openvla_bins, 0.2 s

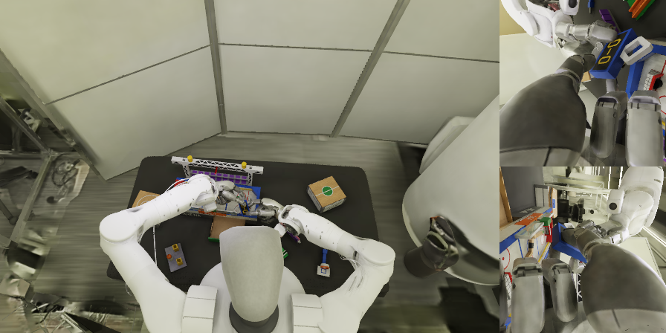R -12 190 1252, -97 25 1, 6 27 -96, 11, tips -45 -81 193, -43 -98 193, -28 -73 99, -8 -77 94, 10 -84 84. L -27 151 1240, 71 66 26, -10 -27 96, 27, tips -49 75 194, -48 111 192, -28 77 99, -7 79 94, 11 85 83. Camera 1320, 2 -54 -84

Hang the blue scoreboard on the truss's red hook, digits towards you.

128 128 128 128 128 128 0 128 128 128 128 128 128 128 128 128 128 128 128 128 128 128 128 128 128 127 128 127 0 131 134 125 131 121 125 128 128 128 128 128 128 128 128 128
